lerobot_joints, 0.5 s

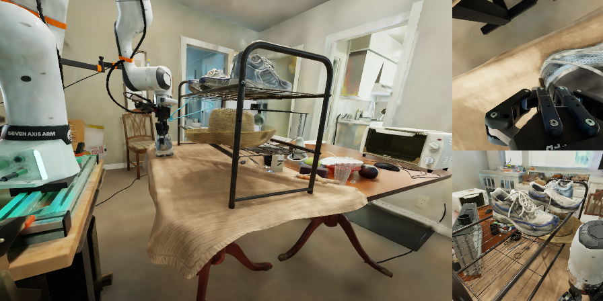R joints 9 13 29 -142 -25 141 84, 341 248 86, -6 -21 -98, 44 87 -21, 13. Camera 206 -653 262, 46 86 -23, 89 -46 6
{"j1.pos": 8.8, "j2.pos": 13.4, "j3.pos": 28.6, "j4.pos": -142.0, "j5.pos": -24.9, "j6.pos": 141.4, "j7.pos": 84.5, "grip.pos": 14}

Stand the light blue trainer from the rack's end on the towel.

{"j1.pos": 10.3, "j2.pos": 14.9, "j3.pos": 27.7, "j4.pos": -138.6, "j5.pos": -26.9, "j6.pos": 139.2, "j7.pos": 84.9, "grip.pos": 0}
